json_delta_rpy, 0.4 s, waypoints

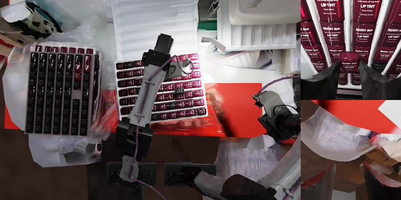R 217 -404 244, -1 1 -100, 61 -79 -2, 46. L 434 46 138, 1 1 -100, -99 -12 -2, 30. Camera 295 -2 939, 4 6 -100, 0 -100 -6

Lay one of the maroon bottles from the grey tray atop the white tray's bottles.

{"right": {"position": {"x": 0.1, "y": 0.1, "z": 0.0}, "grip": 0.53}, "left": {"position": {"x": 1.3, "y": 3.7, "z": -8.3}, "rotation": {"roll": 0.0, "pitch": 0.4, "yaw": 0.2}, "grip": 0.28}}
